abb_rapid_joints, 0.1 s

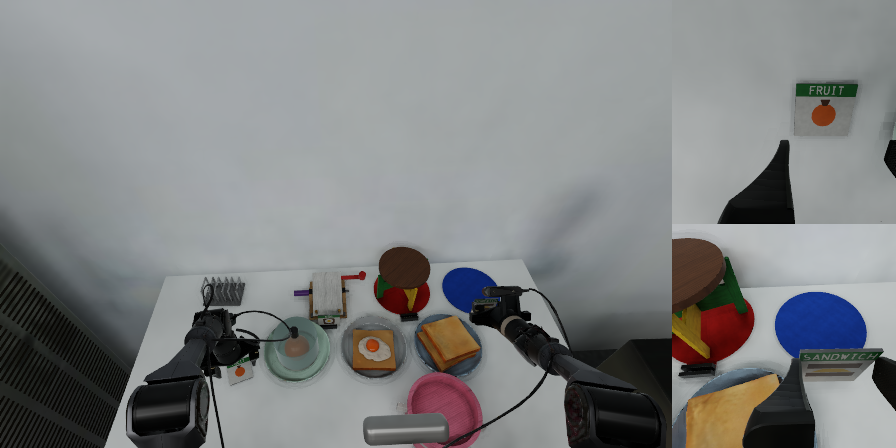R joints -13 89 -37 -45 -14 37, 394 -347 123, 79 -1 -61, -2 -100 -1, 61. L joints 5 98 -56 -2 50 -13, 298 317 61, 0 -1 -100, 31 -95 1, 80. Camera -101 59 959, 70 -2 -71, -5 -100 -2
T_ROB_R: MoveAbsJ [-13.1,89.0,-37.4,-44.6,-14.2,37.3], vmax, fine, tool0;
T_ROB_R: g_MoveTo 60.9;
T_ROB_L: MoveAbsJ [4.5,98.1,-56.1,-1.9,50.4,-13.3], vmax, fine, tool0;
T_ROB_L: g_MoveTo 79.5;

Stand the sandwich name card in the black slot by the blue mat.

T_ROB_R: MoveAbsJ [-16.5,94.4,-39.6,-47.2,-18.7,35.0], vmax, fine, tool0;
T_ROB_R: g_MoveTo 20.3;
T_ROB_L: g_MoveTo 79.9;
